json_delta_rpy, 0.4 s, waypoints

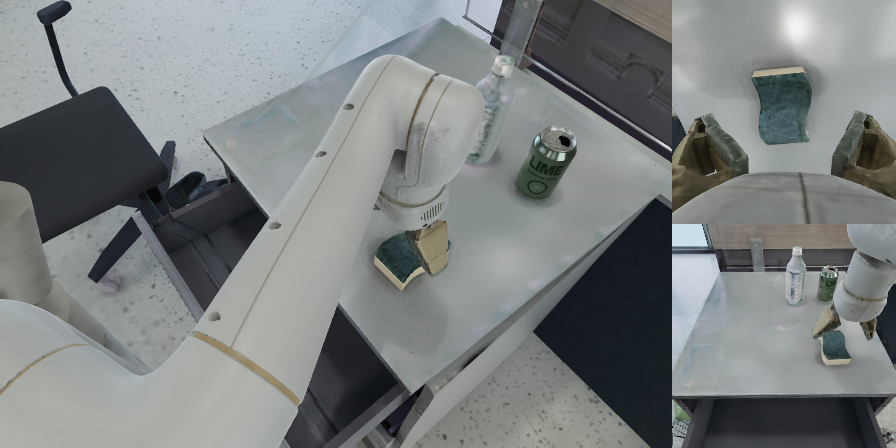R 472 -170 87, 12 4 -99, 5 100 5, 114. Camera 170 -408 669, 34 45 -83, 80 -61 0

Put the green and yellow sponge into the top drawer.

{"arm": {"position": {"x": 18.8, "y": 1.6, "z": 6.3}, "rotation": {"roll": -2.6, "pitch": -0.1, "yaw": 3.9}, "grip": 0.71}}
